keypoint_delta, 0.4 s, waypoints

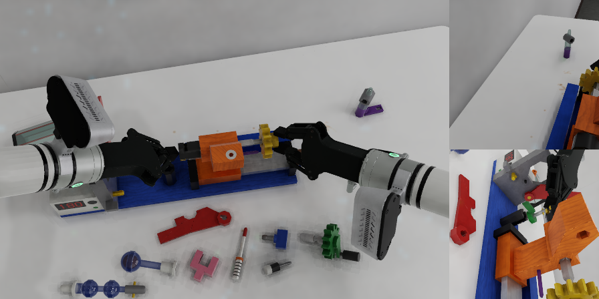R 90 678 362, -78 37 51, -7 -86 51, 21. L -82 681 341, 66 64 40, 52 0 -86, 0. Camera 785, 0 89 46, 100 0 0

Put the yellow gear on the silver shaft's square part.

R493499499500483512503519490 L500500500500500500500500500
